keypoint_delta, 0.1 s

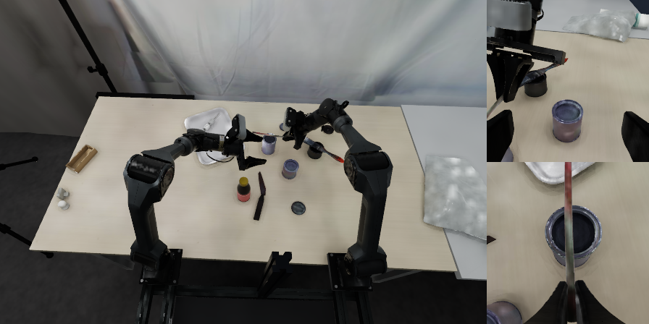R 165 822 607, -52 84 11, 19 -2 98, 6. L 58 751 500, 96 28 7, 8 -2 -100, 87. Camera 931, 0 86 52, 100 0 0

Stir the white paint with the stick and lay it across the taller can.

R500514501496497508495498496 L500494499499502495500499504
